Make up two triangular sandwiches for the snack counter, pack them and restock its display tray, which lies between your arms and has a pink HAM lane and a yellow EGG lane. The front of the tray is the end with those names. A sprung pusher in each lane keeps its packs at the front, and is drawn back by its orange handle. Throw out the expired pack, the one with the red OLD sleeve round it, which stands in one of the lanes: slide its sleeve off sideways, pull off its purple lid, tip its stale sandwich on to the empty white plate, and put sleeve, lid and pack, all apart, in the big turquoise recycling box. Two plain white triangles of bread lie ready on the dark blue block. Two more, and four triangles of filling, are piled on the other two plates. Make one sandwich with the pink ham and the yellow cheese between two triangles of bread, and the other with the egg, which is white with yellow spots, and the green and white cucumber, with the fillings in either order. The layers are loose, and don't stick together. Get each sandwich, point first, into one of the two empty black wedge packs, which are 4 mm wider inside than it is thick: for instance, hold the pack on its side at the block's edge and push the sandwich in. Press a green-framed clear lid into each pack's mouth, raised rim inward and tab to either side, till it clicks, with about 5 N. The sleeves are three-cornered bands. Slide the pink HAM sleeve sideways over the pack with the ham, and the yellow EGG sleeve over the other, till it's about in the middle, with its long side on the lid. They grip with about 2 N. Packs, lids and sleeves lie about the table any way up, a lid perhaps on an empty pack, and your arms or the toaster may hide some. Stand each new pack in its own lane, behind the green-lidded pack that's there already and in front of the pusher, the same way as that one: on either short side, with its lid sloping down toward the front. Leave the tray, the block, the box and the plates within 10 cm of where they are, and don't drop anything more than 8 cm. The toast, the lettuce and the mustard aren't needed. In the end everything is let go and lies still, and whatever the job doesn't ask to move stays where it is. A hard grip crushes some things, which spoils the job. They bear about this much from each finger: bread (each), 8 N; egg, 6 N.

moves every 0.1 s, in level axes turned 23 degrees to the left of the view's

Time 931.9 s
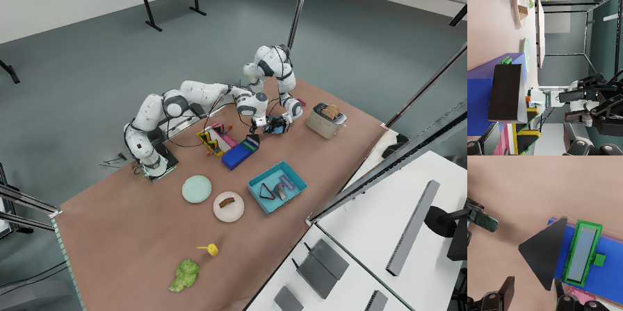C544 R546718524505599516419513442043e429627545 L569727525401505487495400498068e595619571

R478454495526471483500 L496508499
R477456498524471480500 L492514499
R477465500521473476500 L488521497
R477473500519475474500 L485527497
R477484499515478471500 L483527496
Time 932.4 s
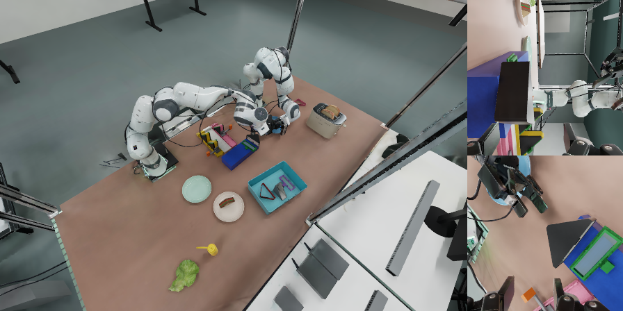C544 R539702520520584550457553427043e418615532 L564732526401505488496400498068e593623568

R479491497512480469500 L483525495
R480495496508484467500 L483519494
R481497495505486466500 L484513494
R481496494501489465500 L484509494
R481495494498490465500 L484507494
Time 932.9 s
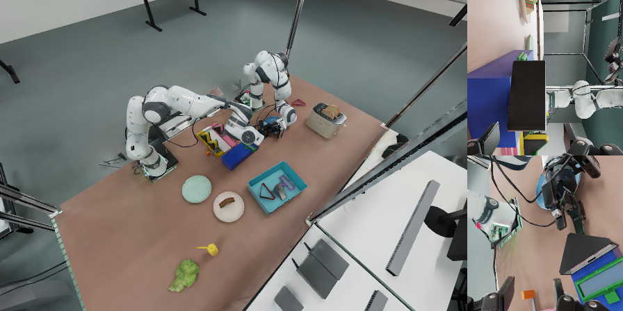C544 R534702517539568563496569428043e410609528 L559737525401503488497400498068e591627565

R481495493494493465500 L485506495
R482496492491494466500 L486506496500499497500
R482505492488496467500 L488505496500499497500
R482513491486497468500 L490505496500499497500
R482528491483499470500 L492504496500499497500
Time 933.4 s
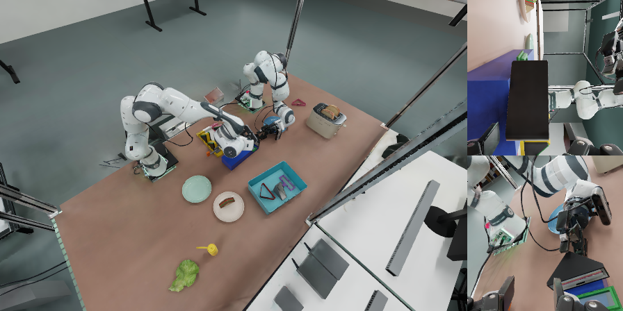C544 R527705513563551559533551421043e402604527 L554738524401503488497400499068e588628566

R483539490480500472500 L494503496500499497500
R485546490479500476500 L496502496
R487549490479500479500 L498502496
R493547490480500483500 L498502496
R497546489482500486500 L498502497
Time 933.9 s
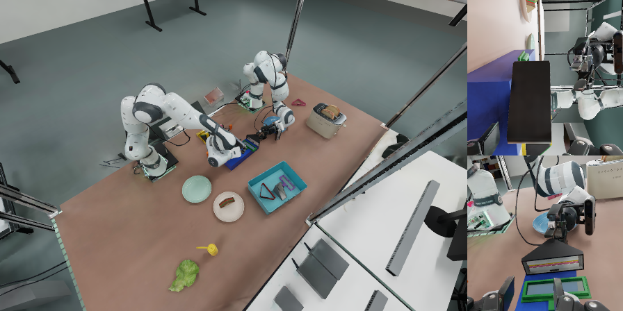C544 R519722510577545546543517411043e403604526 L553739524401504488496400499068e588628566

R501542489484500489500 L498500497501499498460
R504537490486501491500 L498499498501499499460
R507527491490501493500 L499497499501499500460
R508519493494500495500 L500496499501499500460
R510509495497500496500 L501498500501499500460
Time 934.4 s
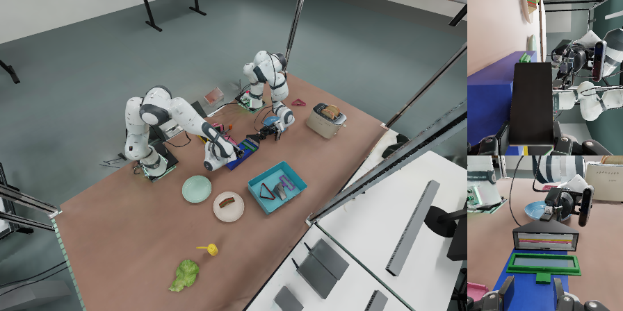C544 R516734508581545539543500410043e408608525 L552739523401505487495400500045e587627566

R511503496499500497500 L501498500501499500460
R512499496500500497500 L501498501501499500460
R512498497 L501498501
R512498497 L501498501
R512498497
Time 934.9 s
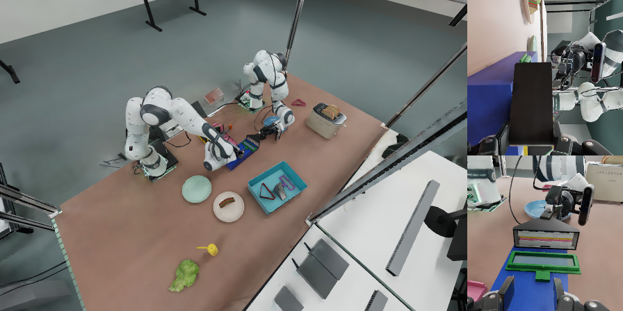C544 R516735508581544538543498410043e408608524 L552739523401506487494400499045e587627566

R511499496
R510500496
R507502497
R505502499
R502502500
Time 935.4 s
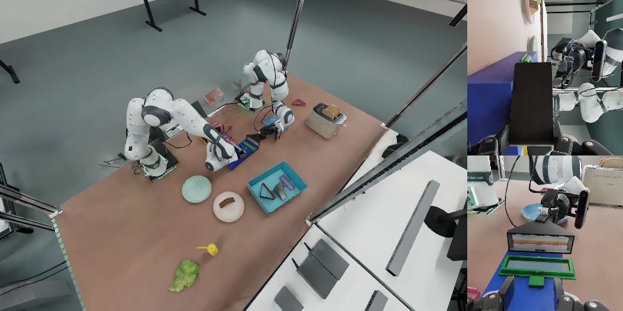C544 R519735507582543538543498410043e409610523 L553739523401506486494400498045e588627567

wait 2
R499498501
R499498500
R499498500
R499498500
R499498500
R499498500
R499498500
R501499501
R502501502
R507504504
R511508506501501500500
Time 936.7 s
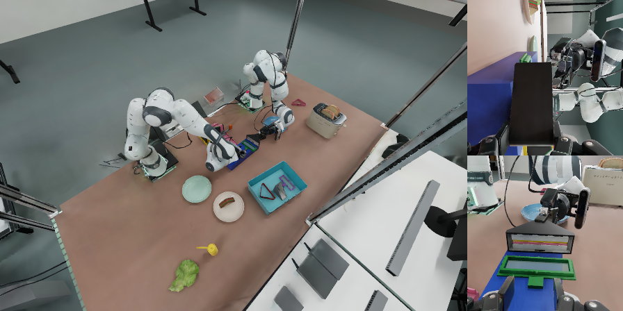C544 R520735507582542538543498410043e410610523 L552739523401506486494400498045e588627567

R515512509
R517517510501501501500
R517520509
R515521507
R513519505
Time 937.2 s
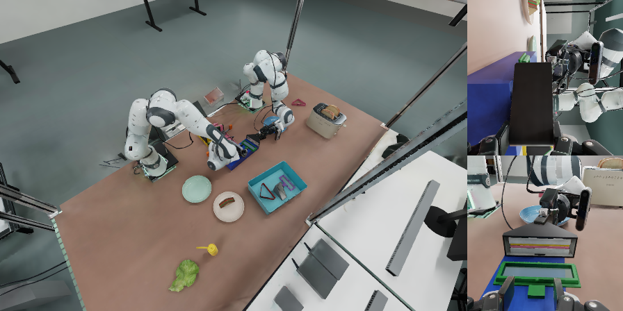C544 R524737510583541538542500409043e413613523 L552739523401505487495400499044e588627567

R511516504e516512508
R510514504e514510510
R509513504
R508512504
R507511503
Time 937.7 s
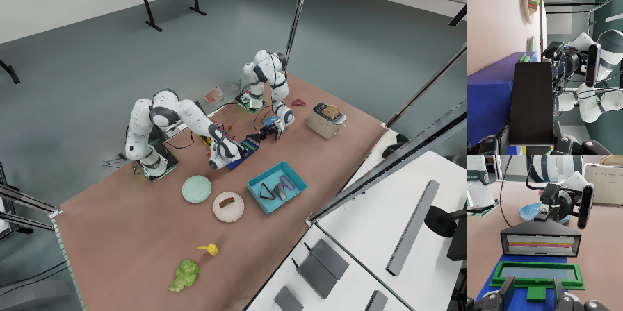C544 R526740511583541538542499409043e416615525 L553739523401505486495400499044e588627567

R505510501
R504510500
R503509500
R503508500
R503508500
R503507500
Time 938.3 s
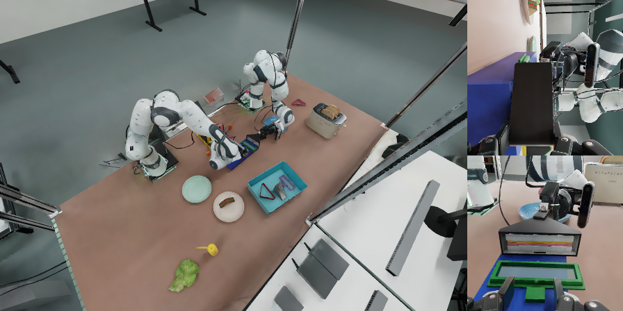C544 R527741511583541538542499409043e417616525 L553739523401505486495400499044e588627567

R502507501500500502460
R502505501501500502460
R501503500501500501460
R501501499501500501473
R499500499501500501478e501500504
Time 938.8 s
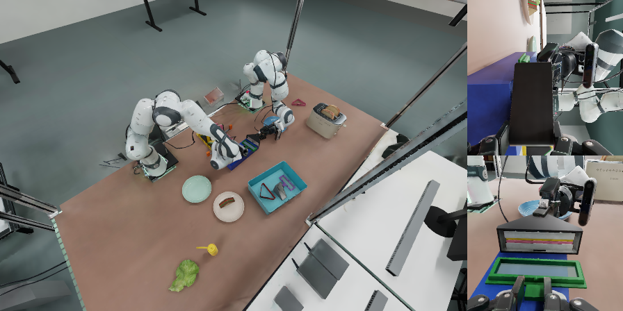C544 R528742511582542538542499409022e418617526 L553739523401505486495400499044e588627567

R498500499501500501478e501500504
R498500500501500501478
R498500502
R498501502
R498501502
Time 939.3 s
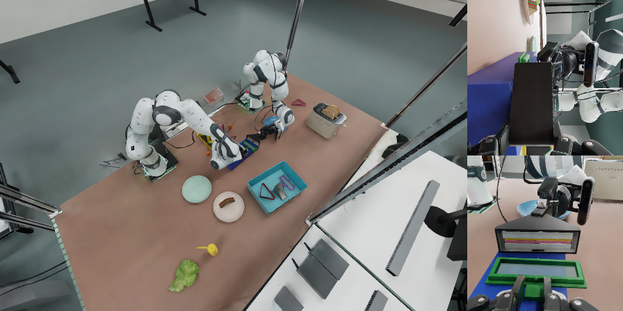C544 R528742511582542538542500409022e418617527 L553739523401505486495400498044e588627567

R498501502
R498501502
R498501502
R498501501
R498501501
R498501501
R498500501
R498500501
R498500501
R498500501
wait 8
R498497500
R497494500
R496486499
R494479499
R489469497498500503490
R486460494496499505490 L500499500
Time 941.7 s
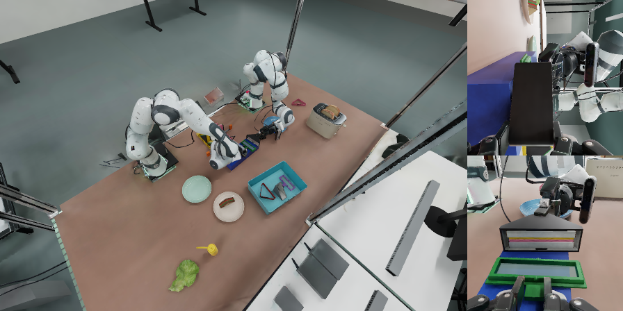C544 R526741511581544539542502409022e416615528 L553739523401505487495400499045e588626567

R480452490493500510490 L500495500
R475447488491500514490 L500490500
R469444487489500518490 L499483500
R466443488488500520490 L498476500
R466445487488500520490 L495469499
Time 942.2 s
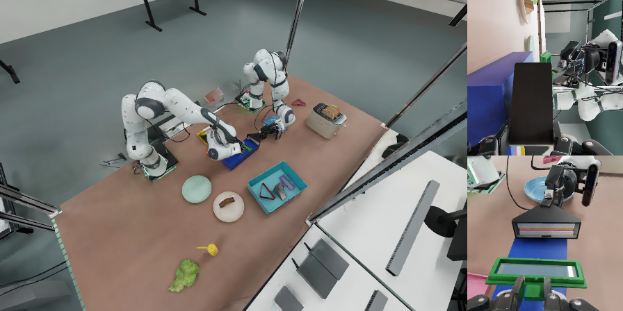C544 R515728507566566534544503410021e402603532 L553736523401505487495400500045e588625568

R466447487488501520490 L491464499
R469452487487501519490 L486460499502499500490
R471456486487501519490 L483458499502499500490
R475459487487500519490 L480457499
R478461487487500519490 L480457499502499500490
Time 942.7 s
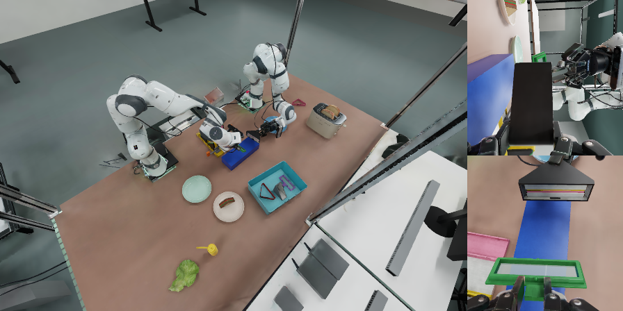C544 R502717503541588523544503410021e387596535 L549722520401502489497400502045e590616576

R481461487488500519490 L480457498
R482462488489500519490 L481457498502499501490
R488461488489500519490 L478463496
R494461488488500519490 L474469494502499502490
R502463489487500520490 L467481491502500503490
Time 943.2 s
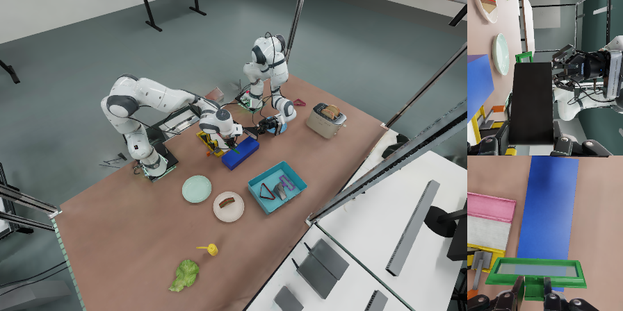C544 R491709501513599510543504410021e381594535 L542709519400500491500400503045e592608584

R507465490487499521490 L461490487501499504490
R513468491487499521490 L455499480501499504490
R517472490486499522490 L452504476501500504490
R521477489486499522490 L452510473501500504490
R524479490485499523490 L452514472501500504490
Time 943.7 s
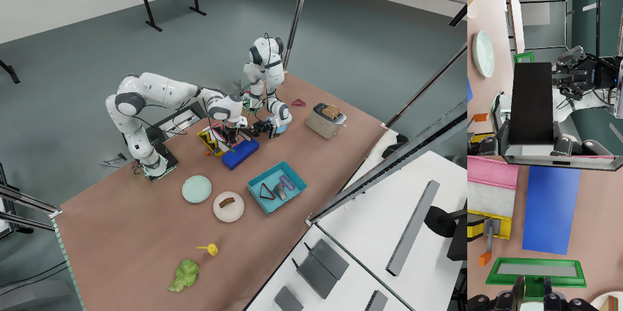C544 R487700501483598497543505410021e388596537 L528705514400493493506400506045e588610584

R526481491487498520490 L455515473501500504490
R526482492488498518490 L458513476502500504490
R525485492491499512490 L465509479502500503490
R522487492493499507490 L471506482503500503490
R520488492495499503490 L476503484503499502490
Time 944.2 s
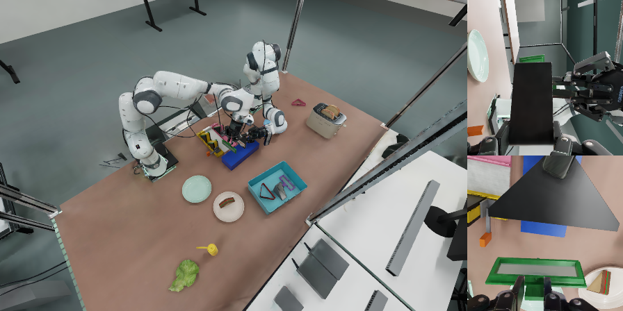C544 R490698501463592487543504410021e402602539 L516707509401490495509401507045e582616579

R516488493496499500490 L479502485503498502490
R514487494497499499490 L483503487503498501490
R514488495 L485504489503498501490
R512490496 L488506490503497500490
R510494497 L490507491504497500490
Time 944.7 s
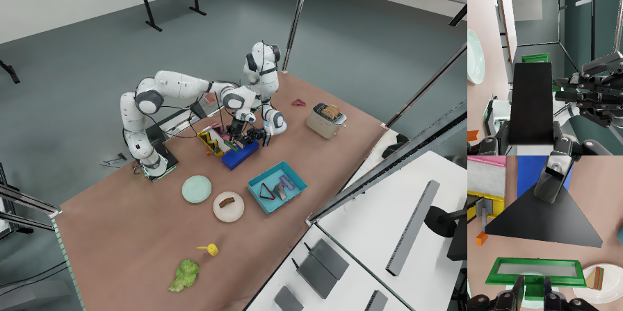C544 R492695500464592484543502410021e404603539 L513706508401489496511401507045e580617579

R507498498 L491507491504497500490
R503501498 L491507491504497500490
R501502498 L491507491503497500490
L492507494503498499490
L494506496
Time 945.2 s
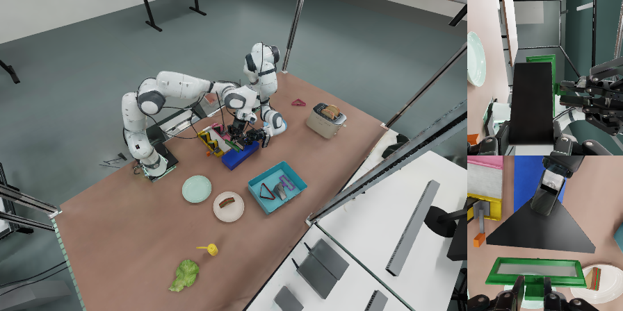C544 R494695499464592484543502410021e406604539 L511708506401489494511401505045e579617579

L497503497
R499499501 L500500498
R499499501 L502498499
R499499501 L503498500
R499499501 L503498500
R499499501 L503498500
R499499501 L502498500
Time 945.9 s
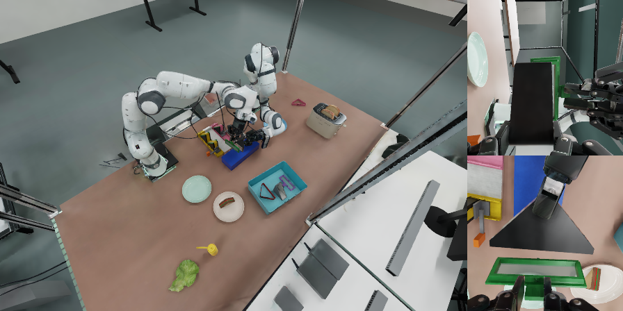C544 R494695499464592484543502410021e406604539 L510708505401490493510401504045e578618579

R499499501 L502498500
R499499501 L501498501
L501498501
R499499501 L501498501
R500500501 L501498501
R501500502 L501498501
R503502503500499501490 L501498501
R505504504 L501498501
R508505504500498501490 L501498501
R510507504499498502490 L501498502
R511508503 L500498502
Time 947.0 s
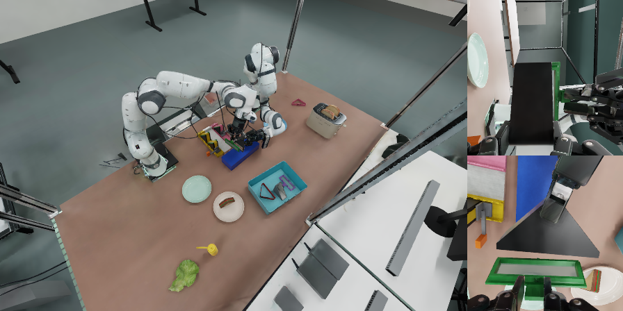C544 R495695501464592484544502410021e406605539 L510708505401490493510401504045e579618579

R512509502499498502490 L500498502
R512509500 L500499502
R512508500 L500500502
R511507500 L500500502
R511506500 L500501502
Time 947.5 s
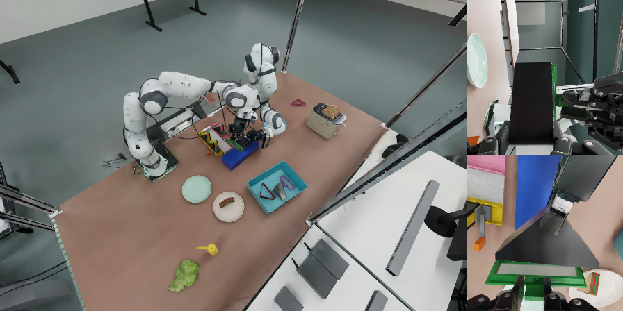C544 R497696501464592483545501411021e408606540 L510708505401490493510401504044e579618579

R510506500 L500501502
R510506501 L500500502
R510506500 L500500502
R509506499
R509506498
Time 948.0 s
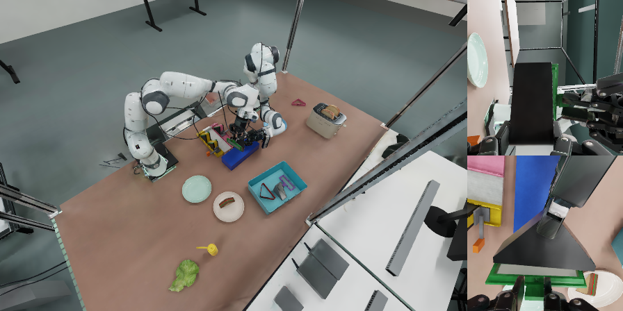C544 R498697501464591482546501411021e409607540 L510708505401490493510401504044e579618579

R509506496
R508506495500501502490
R508507494
R508507494
R508507494500503501490
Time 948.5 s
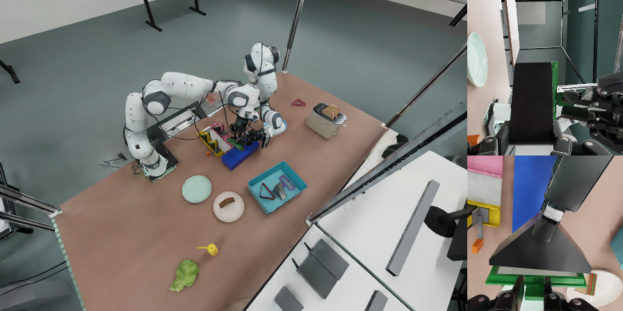C544 R499697501463591482545501411021e411608540 L510708506401490493510401504044e579618579

R508507495500504501490
R508507497500505501490
R508507498500506501490
R508507499501505500490
R507507500501505500490
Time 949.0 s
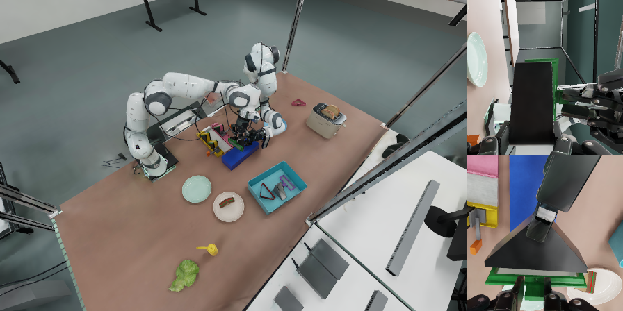C544 R500697500462591482543500410021e412609540 L510708506401490493510401504044e579618579

R506507500501504500490
R506507501502504500490
R506507501502503500490
R506507501502503500490
R505505501
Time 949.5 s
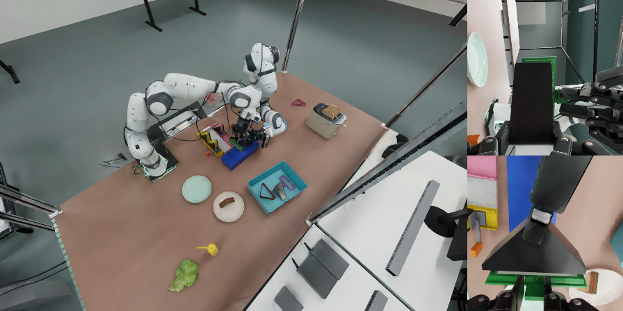C544 R501698500462591483541500409021e413610540 L510708506401490493510401504044e579618579

R504503502
R503501502
R502500503
R501499503 L498499500
R501499503 L498499500
R501499503 L498499500
R501499502 L498499500
R501499502 L498499500
R501499502 L498499500
R501499502 L498499500
R501499502
R501499502
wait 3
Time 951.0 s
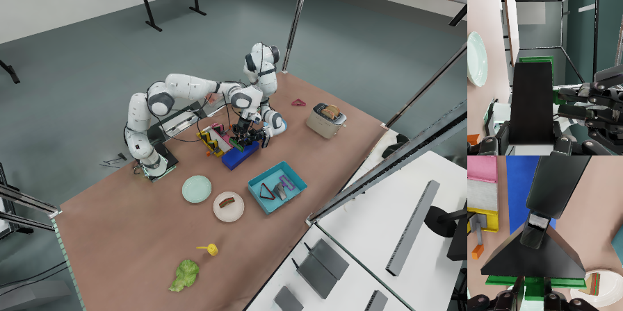C544 R501698500461591484540501408021e415611540 L510708506401489493510401504044e579617579

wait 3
R499501500
R498501499
R495500498
R492500497
R490499497501499498490
R487498497502498497490
R485498497504498494490
R483497497505497493490
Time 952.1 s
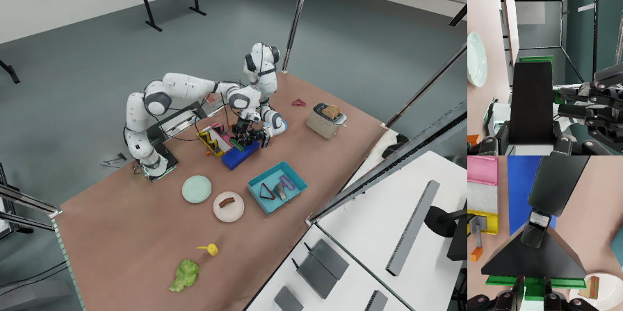C544 R501698500466593485541500409022e411608539 L510708506401489494510401504044e579617579

R482496497506497492490
R481495498506496492490
R481496498505497493490 L501502499
R482497498505497494490 L502502499
R484498498504498496490 L502502499
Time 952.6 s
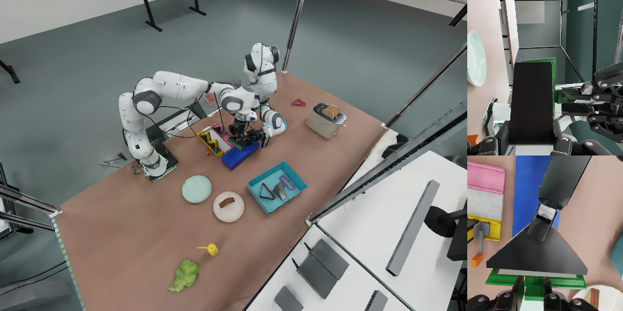C544 R499696501478597490544501410022e402602539 L510707506401489494510401505044e579617579

R483500496503498499490 L503503499
R484502494 L503503499
R485503493 L503503499
R486503492 L503503499
R487503492500500503490 L503502499
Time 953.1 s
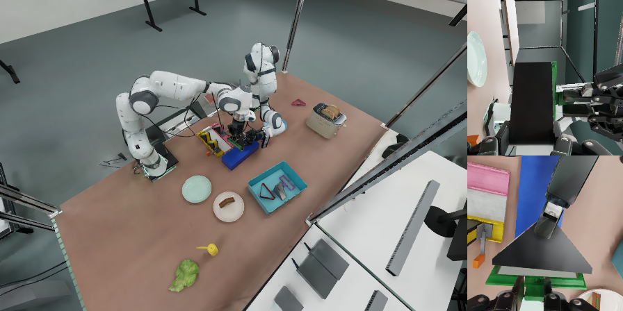C544 R498696501480598491545501411022e399600538 L510707506401490494510401505044e579617579

R488501492 L502502499
R490500494 L502502500
R493498496 L501502500
R495497498
R497497499
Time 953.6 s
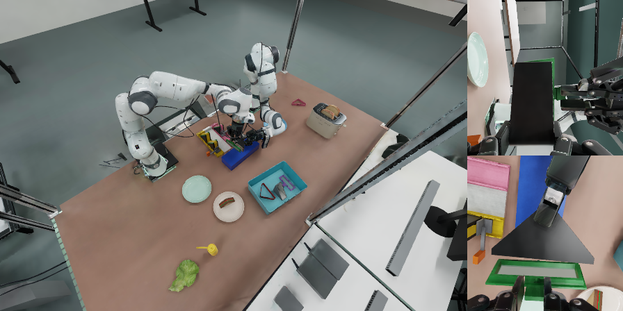C544 R495697500478597492545503411022e398600538 L510708506401490494510401505044e579618579

R498498499
hold
hold
hold
hold
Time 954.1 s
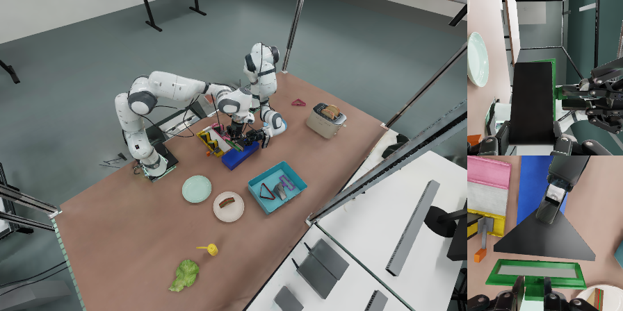C544 R495696500478597492545503411022e398600538 L510708506401490494510401504044e579618579

hold
hold
hold
R502500501
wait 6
R502501500
R503501500499500501490
R505502500499500502490
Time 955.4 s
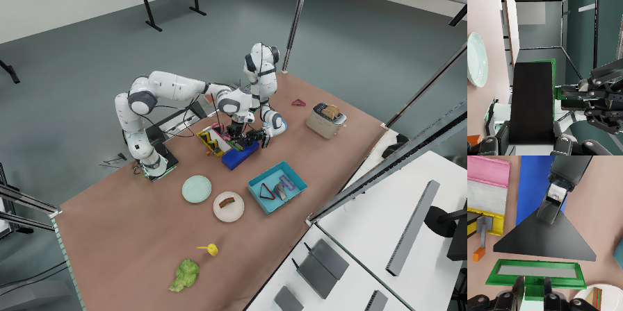C544 R495696500478597491545502411022e398600538 L510708505401490493510401504044e579618579

R507503501499500503490
R509504501498500504490
R511506501498500504490
R511506501498500504490
R511506500498500503490
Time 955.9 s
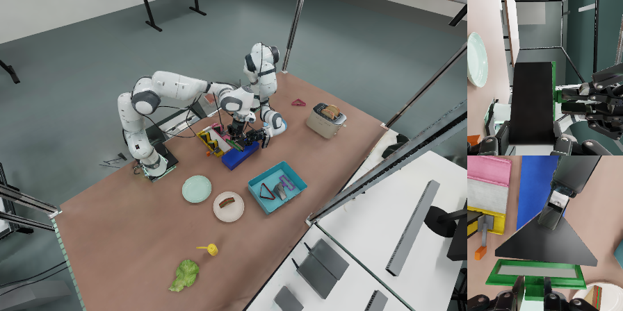C544 R496697501474596490546503411021e401602538 L510708505401490493510401504044e579618579

R510505499
R508504499
R507503499
R506503500
R506503500
